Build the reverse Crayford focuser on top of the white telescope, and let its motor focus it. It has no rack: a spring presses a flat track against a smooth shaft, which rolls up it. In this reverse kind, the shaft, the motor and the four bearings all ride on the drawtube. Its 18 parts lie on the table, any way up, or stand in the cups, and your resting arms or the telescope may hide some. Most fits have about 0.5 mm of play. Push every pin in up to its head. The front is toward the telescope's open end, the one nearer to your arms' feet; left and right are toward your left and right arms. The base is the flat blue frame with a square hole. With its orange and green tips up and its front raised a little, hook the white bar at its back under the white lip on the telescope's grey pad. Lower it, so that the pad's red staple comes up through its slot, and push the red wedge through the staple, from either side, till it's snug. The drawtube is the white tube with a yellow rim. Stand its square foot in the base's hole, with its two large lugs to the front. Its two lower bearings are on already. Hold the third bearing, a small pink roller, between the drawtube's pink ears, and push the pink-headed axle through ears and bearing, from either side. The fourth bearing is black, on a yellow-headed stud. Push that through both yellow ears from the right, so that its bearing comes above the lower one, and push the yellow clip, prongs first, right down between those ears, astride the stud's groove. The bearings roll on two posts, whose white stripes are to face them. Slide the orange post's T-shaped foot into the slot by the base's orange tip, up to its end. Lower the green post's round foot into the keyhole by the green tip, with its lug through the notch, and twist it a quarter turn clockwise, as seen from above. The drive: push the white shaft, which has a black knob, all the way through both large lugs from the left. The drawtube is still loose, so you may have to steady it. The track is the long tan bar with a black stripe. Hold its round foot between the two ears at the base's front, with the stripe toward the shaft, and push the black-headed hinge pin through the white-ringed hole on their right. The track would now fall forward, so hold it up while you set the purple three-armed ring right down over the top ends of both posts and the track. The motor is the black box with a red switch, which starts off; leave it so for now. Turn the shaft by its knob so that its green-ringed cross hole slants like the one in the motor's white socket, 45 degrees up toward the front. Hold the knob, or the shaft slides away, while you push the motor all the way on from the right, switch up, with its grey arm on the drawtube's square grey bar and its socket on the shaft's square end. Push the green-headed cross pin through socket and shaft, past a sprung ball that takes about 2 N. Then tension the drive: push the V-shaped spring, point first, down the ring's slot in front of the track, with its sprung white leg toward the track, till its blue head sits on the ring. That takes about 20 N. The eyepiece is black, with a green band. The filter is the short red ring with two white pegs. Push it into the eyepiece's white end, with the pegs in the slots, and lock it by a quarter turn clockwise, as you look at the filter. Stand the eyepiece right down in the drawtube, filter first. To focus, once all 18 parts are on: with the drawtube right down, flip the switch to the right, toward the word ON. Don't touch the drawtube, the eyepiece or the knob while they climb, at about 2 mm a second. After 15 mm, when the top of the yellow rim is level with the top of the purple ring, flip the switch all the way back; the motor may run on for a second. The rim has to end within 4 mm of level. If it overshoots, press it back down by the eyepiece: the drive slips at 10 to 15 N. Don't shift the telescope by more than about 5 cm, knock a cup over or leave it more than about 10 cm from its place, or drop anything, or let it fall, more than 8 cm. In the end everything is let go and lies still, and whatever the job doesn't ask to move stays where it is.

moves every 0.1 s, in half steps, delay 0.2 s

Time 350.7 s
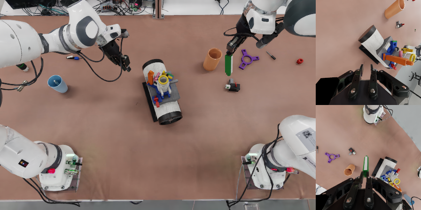C569 R569660373486599500431490429012e682620321 L461707378541588477577453457025e386593300

R422506510522472524490e505574561
R415512502519474522490
R405518501519474522490
R403522502519476522490
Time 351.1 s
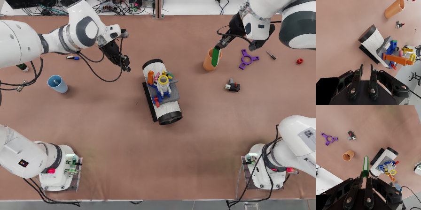C569 R559659378472595515440495420012e684628327 L461707378541588477577453457025e385593300

R400536495516478517490e472554558
R397544490514480513490e462550561
R390548486511482512490
R408540481504486512490
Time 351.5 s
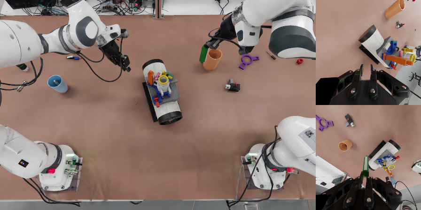C569 R549661380463590523445499416012e683633331 L461707379541588477577453457025e385593300

R413544477501490506490
R416548475500492504490
R412552472499492503490e444516544
R411560469498494501490e439512542
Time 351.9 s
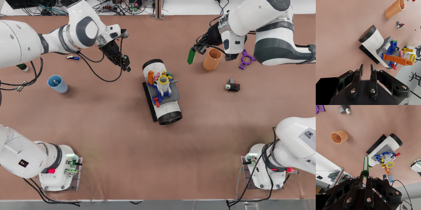C569 R537666380458587525449501414012e678637338 L461707378541588477577453457025e385593300

R414560467
R430546472
R441540475
R449534482
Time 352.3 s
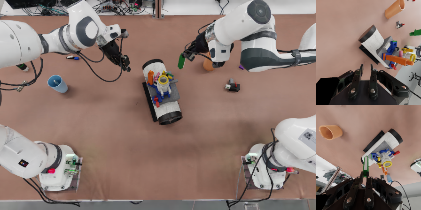C569 R527673377456586525450500413012e673639342 L461707378541588477577453457025e385593300

R453532484
R459528488
R461526487
R462522489
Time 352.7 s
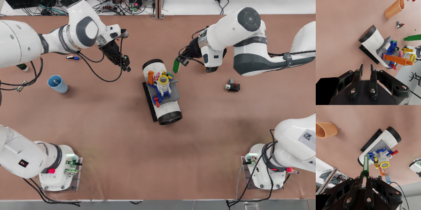C569 R522677374455586524451499413012e669639344 L461707378541588477577453457025e385593300

R463522490
R463522490
R463524490
R463524490
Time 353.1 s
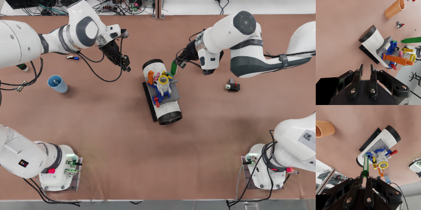C569 R519679373455586524451499413012e667640345 L461707378541588477577453457025e385593300

R467522493
R470516495
R476512497
R478510498
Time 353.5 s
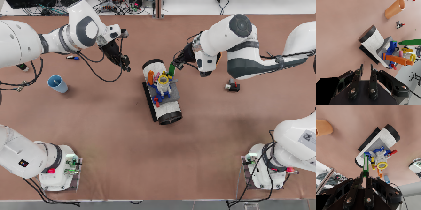C569 R517681372455586524451498413012e665640346 L461707378541588477577453457025e385593300

R480512497
R480512497
R481510499
R487506500
R495502503
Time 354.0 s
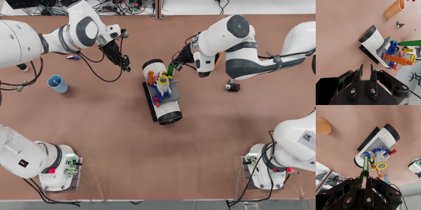C569 R515682371455586523452498412012e664640347 L461707378541588477577453457025e385593300

R500498504
R505498504
R505500502
R506502499
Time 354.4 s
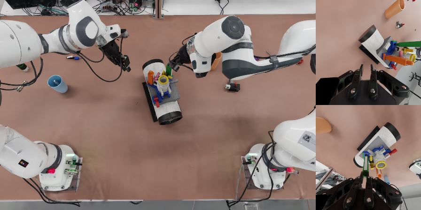C569 R513682371456587524452500412012e661638347 L461707378541588477577453457025e385593300

R505504497
R505504497
R505502497
R504500495
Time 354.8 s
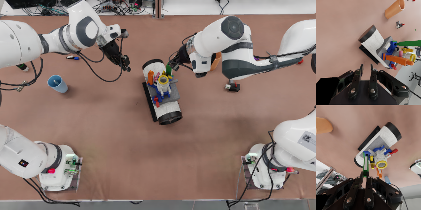C569 R514682372457587525452501413012e661638347 L461707378541588477577453457025e385593300

R504500495
R503500494
R502500492
R502500492
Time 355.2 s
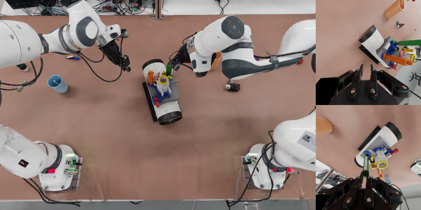C569 R514682372457587525451501413012e662638347 L461707378541588477577453457025e385593300

R502500492
R502500492
R502500495
R500498496
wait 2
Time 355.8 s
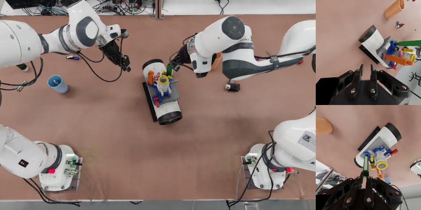C569 R514682372457587524451500413012e662638347 L461707378541588477577453457025e385593300

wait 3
R500504500
R500506500
R500508500
R501510497501498502490
R502510499
R500512500
R499512503
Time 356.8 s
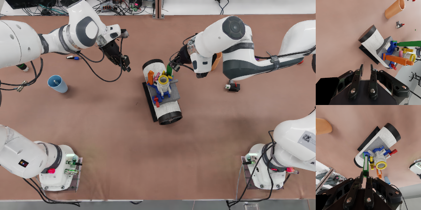C569 R514682371456587524452500412012e662638347 L461707378541588477577453457025e385593300

R497512504
R496512505
R496512505
R497514506
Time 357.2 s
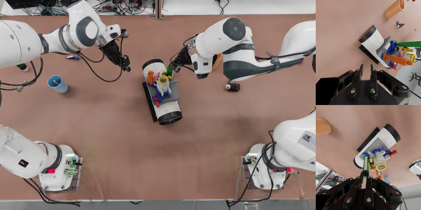C569 R515683370456587523452499412012e663638347 L461707378541588477577453457025e385593300

R497514506
R497514506
R495514507
R495510507
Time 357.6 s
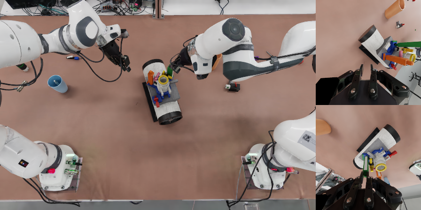C569 R515684370457587523452499412012e663638347 L461707378541588477577453457025e385593300

R495510507
R495510507
R495510507
R495510507
R497510506
R498510505
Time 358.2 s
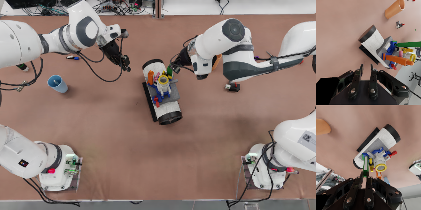C569 R515685370456587523452499412012e663638347 L461707378541588477577453457025e385593300

R500510504
R502510504
R502510504
R503510501
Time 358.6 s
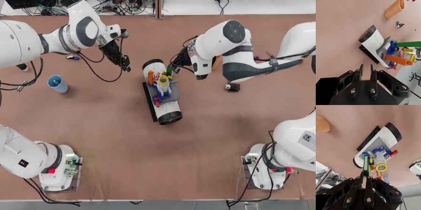C569 R514685371455586524453500412012e663639347 L461707378541588477577453457025e385593300

R503510501
R503510501
R503510501
R503510501
R503510501
R503508501
R502504499
R502502499
R502498499500500500490
R502496499
R501494497
R501494497
R502494499
R502494499
R502494499501500502490
R502494499
R502494499
R502494499504500503490
R502494499
R500494500
R501494502
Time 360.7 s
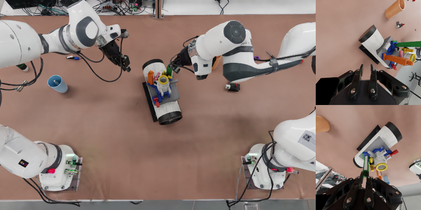C569 R514685371454585525453500412012e664640347 L461707378541588477577453457025e385593300

R501494502
R501494502
R500494500
R498494501
R498496501
hold
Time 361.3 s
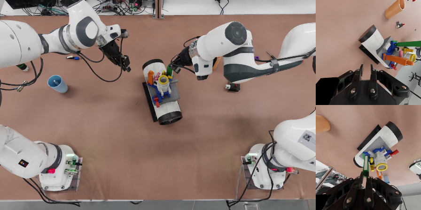C569 R514684371453585525453500412012e664640347 L461707378541588477577453457025e385593300

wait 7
R499500503
R497500504
R497500504
R497500504
R497500504
R497500504
hold
hold
hold
hold
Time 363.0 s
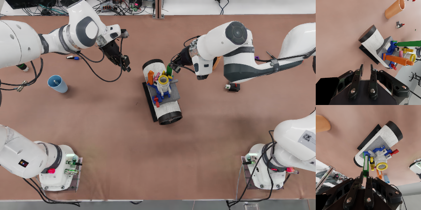C569 R514684371453585526452500412012e664640347 L461707378541588477577453457025e385593300

hold
hold
hold
hold
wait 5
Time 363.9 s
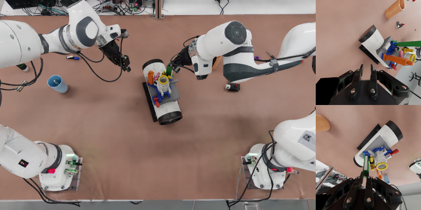C569 R514684372453585525453500412012e664640347 L461707379541588477577453457025e385593300

R502502499
R502504499
R502506499
R502506499
R502506499
R499506498
R499506498
R501506497
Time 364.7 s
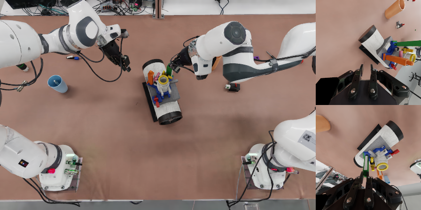C569 R514685372454585526452501412012e664640347 L461707379541588477577453457025e385593300

R501508497
R501508497
R501508497
R501508497
R501508497
R501508497
R501508497
R501508497
R501508497
R501508497
hold
R499490498
